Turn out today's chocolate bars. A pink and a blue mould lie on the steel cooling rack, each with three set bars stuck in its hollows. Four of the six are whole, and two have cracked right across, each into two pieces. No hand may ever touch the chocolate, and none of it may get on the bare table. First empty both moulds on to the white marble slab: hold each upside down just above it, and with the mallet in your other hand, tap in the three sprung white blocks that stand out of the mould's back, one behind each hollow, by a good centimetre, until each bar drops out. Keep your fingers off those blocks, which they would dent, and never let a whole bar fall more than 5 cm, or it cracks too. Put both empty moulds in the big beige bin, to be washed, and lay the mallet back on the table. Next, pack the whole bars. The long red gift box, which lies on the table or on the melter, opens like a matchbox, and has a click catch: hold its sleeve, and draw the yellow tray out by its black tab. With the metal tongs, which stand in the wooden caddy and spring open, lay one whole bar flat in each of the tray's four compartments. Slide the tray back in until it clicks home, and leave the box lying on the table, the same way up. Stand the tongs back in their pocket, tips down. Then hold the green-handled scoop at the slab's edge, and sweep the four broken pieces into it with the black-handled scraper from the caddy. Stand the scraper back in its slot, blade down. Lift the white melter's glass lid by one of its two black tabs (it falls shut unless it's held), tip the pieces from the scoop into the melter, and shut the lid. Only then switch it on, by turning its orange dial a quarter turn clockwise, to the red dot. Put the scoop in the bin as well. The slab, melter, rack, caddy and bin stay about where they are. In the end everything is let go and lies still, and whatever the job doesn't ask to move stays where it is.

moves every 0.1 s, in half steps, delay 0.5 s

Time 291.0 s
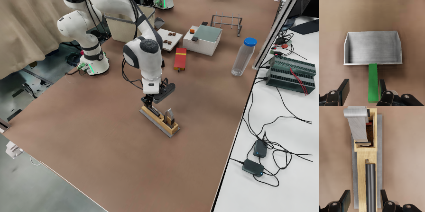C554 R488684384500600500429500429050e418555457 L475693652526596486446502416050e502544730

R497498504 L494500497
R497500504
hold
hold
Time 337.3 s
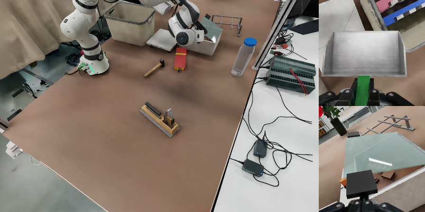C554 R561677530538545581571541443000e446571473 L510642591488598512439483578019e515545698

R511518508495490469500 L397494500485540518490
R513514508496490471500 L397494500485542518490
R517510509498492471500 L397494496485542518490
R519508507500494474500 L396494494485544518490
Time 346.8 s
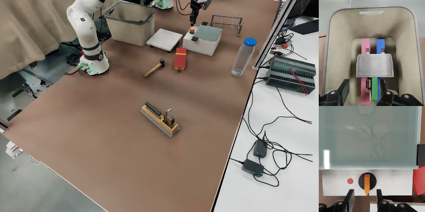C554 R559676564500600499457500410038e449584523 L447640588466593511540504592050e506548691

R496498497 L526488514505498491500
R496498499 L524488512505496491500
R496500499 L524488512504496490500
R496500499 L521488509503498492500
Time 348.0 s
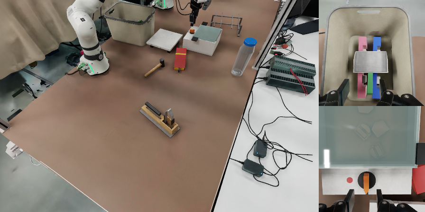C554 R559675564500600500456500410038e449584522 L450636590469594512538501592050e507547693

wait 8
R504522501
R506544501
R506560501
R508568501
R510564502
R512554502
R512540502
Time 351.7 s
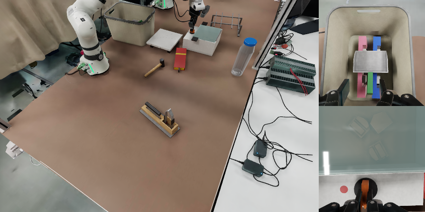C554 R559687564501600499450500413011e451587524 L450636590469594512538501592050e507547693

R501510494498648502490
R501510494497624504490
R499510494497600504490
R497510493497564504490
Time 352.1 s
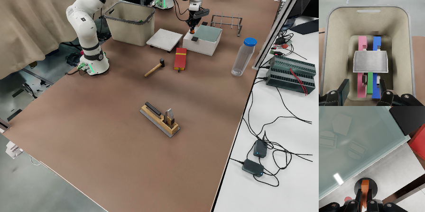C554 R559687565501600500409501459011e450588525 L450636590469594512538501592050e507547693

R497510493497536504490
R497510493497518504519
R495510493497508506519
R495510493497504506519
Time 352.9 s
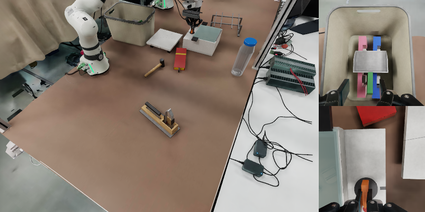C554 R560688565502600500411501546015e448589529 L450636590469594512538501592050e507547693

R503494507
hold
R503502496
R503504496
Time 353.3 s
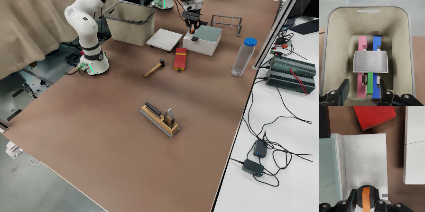C554 R559690564500600499412500548030e448590530 L450636590469594512538501592050e507547693

hold
R500476500
R502450500
R500414500
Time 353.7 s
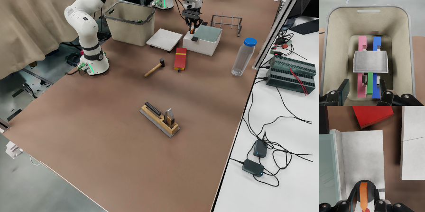C554 R559688565500600499412500548030e448590530 L450636590469594512538501592050e507547693

R496386499
R492368497
R491360495
R491398491
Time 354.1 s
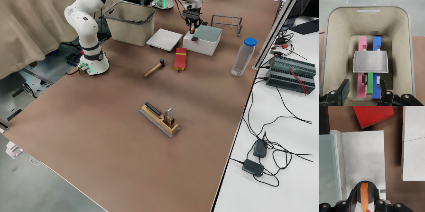C554 R559688565500600499412501548030e448590530 L450636590469594512538501592050e507547693

R492440489
R494478487
R494498485
R496502487
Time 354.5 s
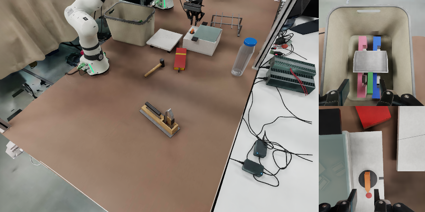C554 R560674566500600500412500548030e447587529 L450636590469594512538501592050e507547693

R496500487
R495500491
R495500495
R494500499
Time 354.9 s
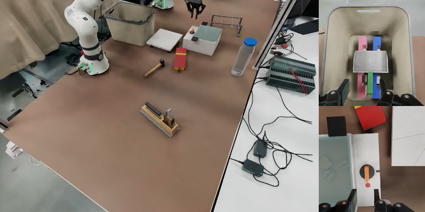C554 R560664567500600501412499548030e446584527 L450636590469594512538501592050e507547693

R494498499
R496498501
R496496499
R496496499
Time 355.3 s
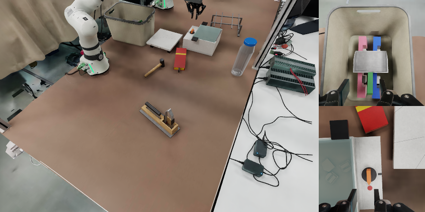C554 R560664565500600499412501548030e446584527 L450636590469594512538501592050e507547693

R498496500
hold
hold
hold
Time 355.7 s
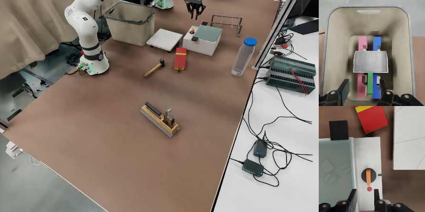C554 R560664565500600499412500548030e446584527 L450636590469594512538501592050e507547693

hold
hold
hold
hold
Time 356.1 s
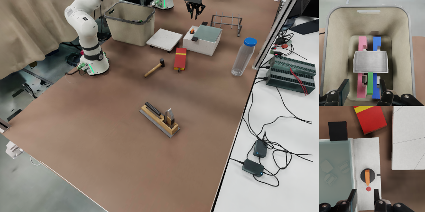C554 R559663565499600499412500548030e446583527 L450636590469594512538501592050e507547693

hold
hold
hold
hold
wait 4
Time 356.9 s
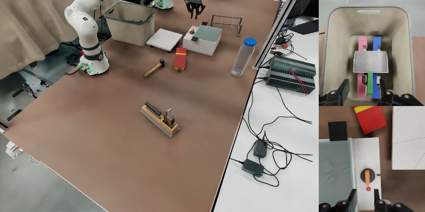C554 R559664565499600499412500548030e446583527 L450636590469594512538501592050e507547693

hold
hold
hold
hold
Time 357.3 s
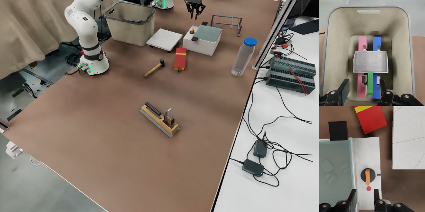C554 R559664565500600499412500548030e446583527 L450636590469594512538501592050e507547693

done
